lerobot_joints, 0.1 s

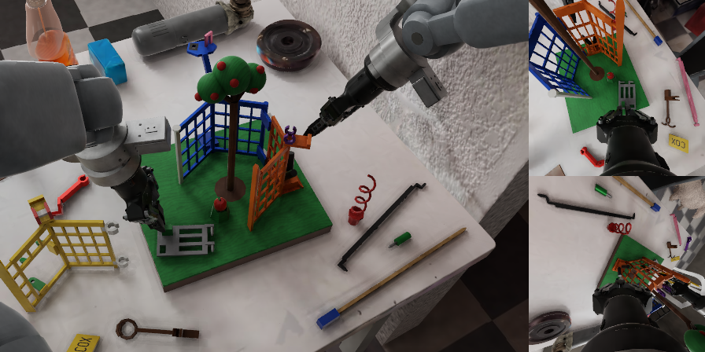R joints 43 63 -127 76 -51 23 29, 574 -167 116, 14 53 -84, -46 79 42, 0. L joints 144 70 -61 -72 -58 0 46, 520 112 61, -8 -25 -96, -95 31 0, 9. Camera 66 184 845, 51 -28 -81, -38 -92 8
{"right_j1.pos": 43.0, "right_j2.pos": 62.6, "right_j3.pos": -127.3, "right_j4.pos": 75.5, "right_j5.pos": -50.5, "right_j6.pos": 23.4, "right_j7.pos": 29.1, "right_grip.pos": 0, "left_j1.pos": 144.3, "left_j2.pos": 70.1, "left_j3.pos": -61.1, "left_j4.pos": -72.3, "left_j5.pos": -58.5, "left_j6.pos": 0.3, "left_j7.pos": 45.5, "left_grip.pos": 9}

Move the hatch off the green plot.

{"right_j1.pos": 43.0, "right_j2.pos": 62.6, "right_j3.pos": -127.3, "right_j4.pos": 75.5, "right_j5.pos": -50.5, "right_j6.pos": 23.4, "right_j7.pos": 29.1, "right_grip.pos": 0, "left_j1.pos": 139.7, "left_j2.pos": 68.1, "left_j3.pos": -61.7, "left_j4.pos": -77.6, "left_j5.pos": -60.7, "left_j6.pos": 4.5, "left_j7.pos": 44.1, "left_grip.pos": 0}
